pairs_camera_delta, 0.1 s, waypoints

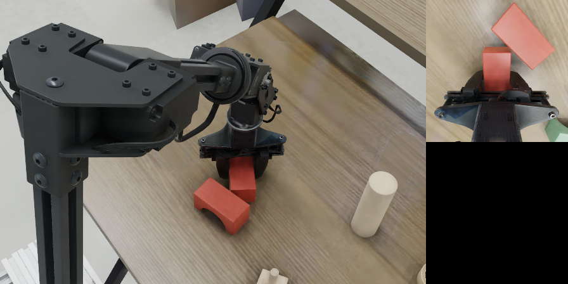R 34 29 675, -1 61 80, -100 4 -3, 30. Camera 576, 0 -61 -80

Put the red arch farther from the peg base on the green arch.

position x=+0 y=-12 z=-16 rotation rx=+0.1 ry=+0.4 rz=+0.3 grip=-10
